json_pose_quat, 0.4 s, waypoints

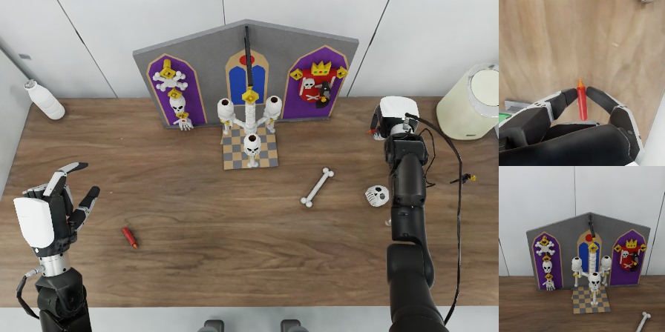R 612 -348 43, 2 -6 -100, 100 0 2, 10, tips -7 141 175, -4 170 170, -12 129 110, -34 125 105, -51 127 109. L 398 318 232, 75 -58 -32, 45 9 89, 50, tips 56 120 171, 51 192 164, 41 131 105, 62 128 97, 78 128 96. Camera 149 0 849, 41 0 -91, -1 -100 0
{"right": {"position": [0.612, -0.348, 0.043], "rotation": [0.027, 0.705, 0.708, -0.015], "gripper": 0.010, "thumb": [-0.007, 0.141, 0.175], "index": [-0.004, 0.170, 0.170], "middle": [-0.012, 0.129, 0.110], "ring": [-0.034, 0.125, 0.105], "little": [-0.051, 0.127, 0.109]}, "left": {"position": [0.398, 0.318, 0.232], "rotation": [0.562, 0.655, 0.480, 0.160], "gripper": 0.050, "thumb": [0.056, 0.120, 0.171], "index": [0.051, 0.192, 0.164], "middle": [0.041, 0.131, 0.105], "ring": [0.062, 0.128, 0.097], "little": [0.078, 0.128, 0.096]}}

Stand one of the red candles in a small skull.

{"right": {"position": [0.611, -0.340, 0.080], "rotation": [0.110, 0.602, 0.790, -0.016], "gripper": 0.000}, "left": {"position": [0.398, 0.318, 0.233], "rotation": [0.561, 0.655, 0.479, 0.160], "gripper": 0.056}}
